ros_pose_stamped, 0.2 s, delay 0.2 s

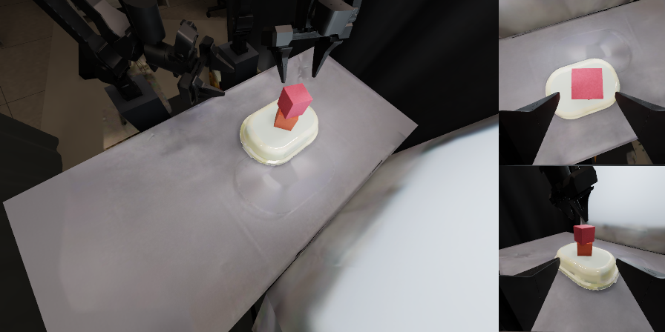R 291 -22 156, 77 62 -14, 62 -78 -1, 86. L 419 114 205, 43 -15 -89, -31 -95 1, 86. Camera 584 -209 441, -20 29 -94, 62 78 11
right_pose: {position: {x: 0.2907, y: -0.0216, z: 0.1556}, orientation: {x: -0.713, y: -0.246, z: -0.618, w: 0.220}}
right_gripper: {position: 0.0860}
left_pose: {position: {x: 0.4186, y: 0.1137, z: 0.2053}, orientation: {x: 0.960, y: -0.150, z: 0.232, w: 0.041}}
left_gripper: {position: 0.0860}

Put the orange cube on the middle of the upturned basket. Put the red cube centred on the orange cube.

right_pose: {position: {x: 0.2908, y: -0.0217, z: 0.1556}, orientation: {x: -0.713, y: -0.246, z: -0.618, w: 0.220}}
right_gripper: {position: 0.0856}
left_pose: {position: {x: 0.4068, y: 0.1181, z: 0.2296}, orientation: {x: 0.961, y: -0.149, z: 0.231, w: 0.039}}
left_gripper: {position: 0.0858}
